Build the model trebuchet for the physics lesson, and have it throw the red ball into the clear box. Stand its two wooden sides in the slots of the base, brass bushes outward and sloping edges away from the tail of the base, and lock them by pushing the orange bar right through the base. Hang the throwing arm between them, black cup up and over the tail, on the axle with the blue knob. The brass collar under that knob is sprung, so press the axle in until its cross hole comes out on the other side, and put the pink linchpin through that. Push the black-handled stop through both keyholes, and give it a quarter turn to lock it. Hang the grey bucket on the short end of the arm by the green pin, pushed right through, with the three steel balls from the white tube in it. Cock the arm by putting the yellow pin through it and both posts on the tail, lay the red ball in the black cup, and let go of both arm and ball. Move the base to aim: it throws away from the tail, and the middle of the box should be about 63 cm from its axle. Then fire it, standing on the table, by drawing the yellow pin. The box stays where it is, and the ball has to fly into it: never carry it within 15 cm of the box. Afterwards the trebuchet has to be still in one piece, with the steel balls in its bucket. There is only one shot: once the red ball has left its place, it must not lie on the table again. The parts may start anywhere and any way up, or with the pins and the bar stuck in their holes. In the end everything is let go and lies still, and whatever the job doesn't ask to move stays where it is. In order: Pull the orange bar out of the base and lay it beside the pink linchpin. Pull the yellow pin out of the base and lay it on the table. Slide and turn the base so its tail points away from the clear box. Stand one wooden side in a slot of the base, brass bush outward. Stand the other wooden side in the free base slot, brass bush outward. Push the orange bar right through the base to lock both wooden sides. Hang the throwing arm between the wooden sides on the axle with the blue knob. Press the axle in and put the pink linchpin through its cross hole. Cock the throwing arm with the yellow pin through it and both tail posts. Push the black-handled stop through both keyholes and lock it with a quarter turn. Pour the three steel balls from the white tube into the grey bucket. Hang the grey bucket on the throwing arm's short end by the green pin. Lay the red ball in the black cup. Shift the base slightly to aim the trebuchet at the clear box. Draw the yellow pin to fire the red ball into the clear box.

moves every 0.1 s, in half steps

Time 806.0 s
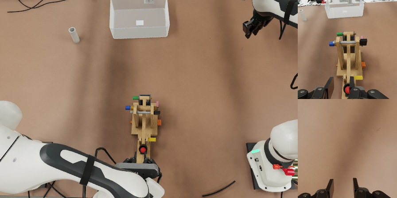C565 R608709420500600500590500543035e632616306 L492718298502565576600501496030e393626294

hold
hold
L498510501499500498540
L498520501500500500540
L498546501500500500540
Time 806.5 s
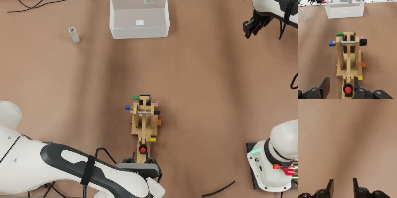C565 R608709420500600500590500543035e632616306 L492719298502564577600501497047e394627294

L498570501500500500538
L500594500499502498529
L500610500497502499520
L501610502497502499511
L501608502
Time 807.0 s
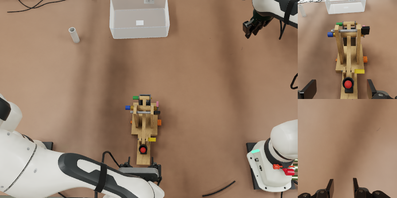C565 R608709420500600500590500543035e632616306 L492734298501563578600502498081e400630290

L501606502
L501608502
L499580503496502497500
L499580503495502498500
L501584502495502498500
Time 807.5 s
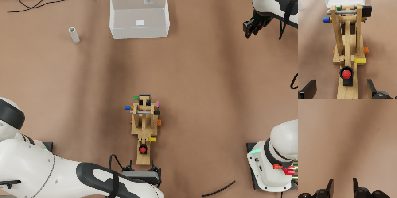C565 R608709420500600500590500543035e632616306 L492750298501562578600502497081e407635286

L501596502494502496500
L499578503495502498500
L497584504
L497584504495502498500
L501586502495502498500
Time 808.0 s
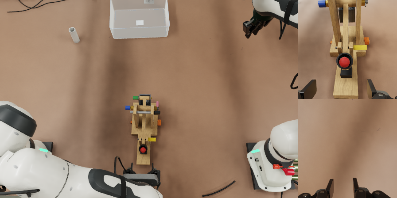C565 R608709420500600500590500543035e632616306 L492764298502562578600501497081e412640283

L501574502495502498500
L501566502493500499500
L502556499493500499500
L506548499493500499500
L506542499493500499500
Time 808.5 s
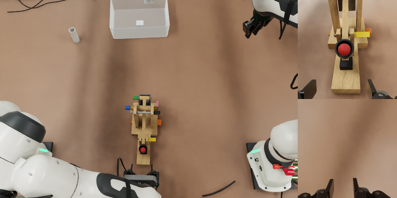C565 R608709420500600500590500543035e632616307 L491773298502562578600501496081e416645281

L505538497493500499500
L505534497495500498500
L505532497494500496500
L505532497494500496500
L504534498493500499500
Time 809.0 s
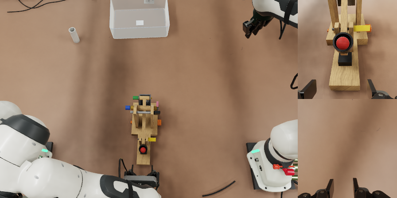C565 R608709420500600500590500543035e632616307 L492777298502562578600501496081e418647280

L504530498493500499500
L504524498493500499500e503506496
L504518498493500499500e501502497
L503514496493500499500
L499512494493500499500
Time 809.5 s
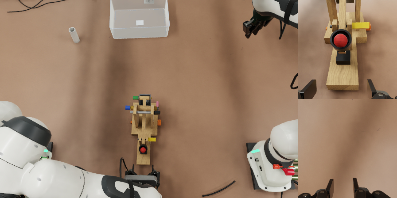C565 R608709420500600500590500543035e632616307 L493779299503562578600500496081e418648279

L498512492494500501500
L496510495
L493508499
L493506499
L491504500
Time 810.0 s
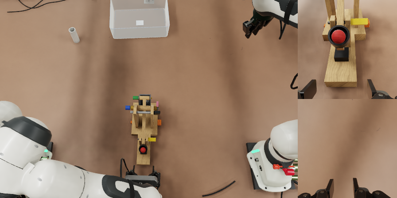C565 R608709420500600500590500543035e632616307 L493781298504564577600500495081e418649279

L491502500
L494500501
L496498500
hold
hold
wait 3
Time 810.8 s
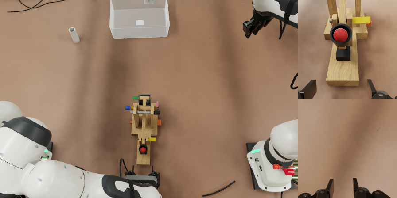C565 R608709420500600500590500543035e632616307 L492781298503564577600501496081e418649279

hold
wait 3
L499506512
L499514522
L499514521
L500518524
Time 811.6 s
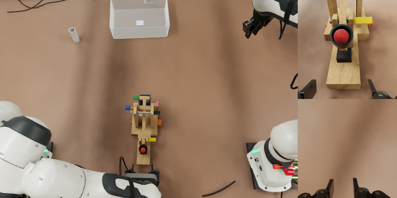C565 R608709420500600500590500543035e632616307 L492782300502564577600501496081e419648279

L502520523
L505522524
L507522523
L508522523
L510520517
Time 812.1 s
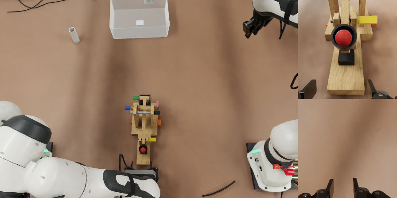C565 R608709420500600500590500543035e632616307 L491784303501565576600502497081e419649280

L513520518e510514493
L514522520e509516491
L513520518
L510518511
L509514505
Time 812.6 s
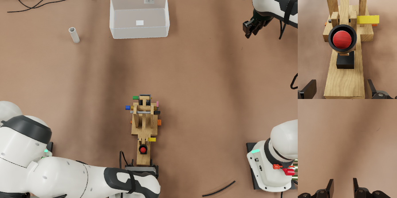C565 R608709420500600500590500543035e632616307 L491786306501565576600501498081e419649280

L510512502
L510512502
L511510504
L512506503
L512502501
